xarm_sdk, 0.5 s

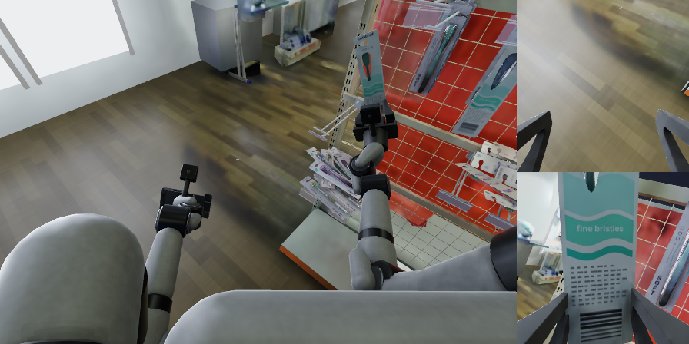R 674 -255 932, 91 -17 37, -32 -86 40, 45. L 538 271 693, 74 11 -66, -3 -98 -21, 89. Base. Camera 62 60 1305, 69 0 -72, 1 -100 0
right.set_servo_cartesian([673.9, -255.0, 931.9, 47.3, -57.1, 117.3])
right.set_gripper_position(429)
left.set_servo_cartesian([537.9, 271.0, 692.8, -162.6, -46.4, -14.7])
left.set_gripper_position(844)
base.move(0.0, 0.0, 0.0)

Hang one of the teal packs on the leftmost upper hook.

right.set_servo_cartesian([642.2, -273.4, 931.8, 22.9, -71.4, 129.2])
right.set_gripper_position(389)
